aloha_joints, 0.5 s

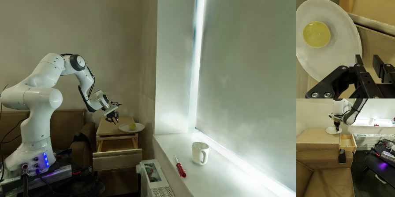R joints 38 43 -19 -105 -33 163 -9, 675 226 90, 43 -21 -88, -80 37 -47, 24. Camera -201 -843 520, 78 61 -14, 62 -79 2
[0.665, 0.751, -0.326, -1.835, -0.571, 2.846, -0.165, 0.28]

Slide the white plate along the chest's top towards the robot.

[0.687, 0.791, -0.346, -1.785, -0.577, 2.845, -0.148, 0.29]
